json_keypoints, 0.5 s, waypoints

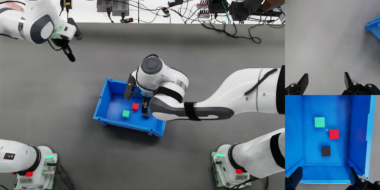R 258 -50 214, 3 0 -100, 98 -21 3, 89. L 507 353 254, 0 0 -100, -86 -50 0, 74. Camera -58 -3 1037, 39 -3 -92, -1 -100 3
{"right": {"points": [254.5, -50.4, 333.6, 205.3, -38.8, 211.9, 311.7, -61.7, 215.5]}, "left": {"points": [507.4, 353.1, 373.6, 466.5, 329.1, 253.8, 547.5, 376.3, 253.4]}}

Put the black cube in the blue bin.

{"right": {"points": [250.9, -57.2, 337.0, 197.1, -46.1, 217.2, 303.9, -68.0, 216.8]}, "left": {"points": [507.2, 353.3, 373.5, 466.4, 329.3, 253.8, 547.4, 376.5, 253.3]}}
